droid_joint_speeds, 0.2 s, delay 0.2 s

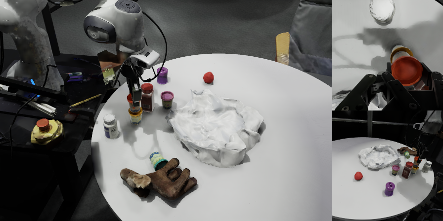R joints 3 -2 -10 -161 -3 160 -35, 368 -41 111, -1 0 -100, -51 86 0, 51. Camera 701 -905 906, -18 71 -68, 97 25 0

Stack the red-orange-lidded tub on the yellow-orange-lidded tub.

[0.00, 0.05, -0.01, 0.00, 0.02, 0.05, -0.03, 0.87]
